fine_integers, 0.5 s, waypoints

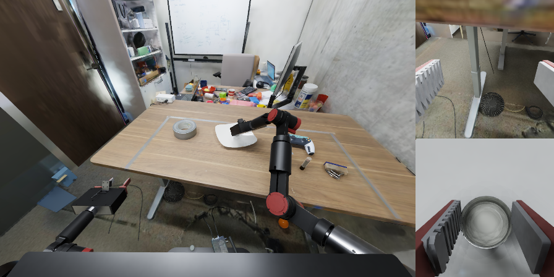R 695 -156 49, 63 25 -74, 36 -93 0, 38. L 441 409 -39, 94 0 -35, 0 -100 -1, 70. Base. Camera 104 0 514, 75 1 -66, 1 -100 -1
69492,-15608,4931,-27593,-5190,-10736,3751,44132,40930,-3949,-25720,129,-17882,7000,0,0,0

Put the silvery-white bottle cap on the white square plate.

69443,-15770,3062,-27629,-5167,-10700,2408,44120,40951,-3962,-25724,119,-17884,7000,0,-1,0
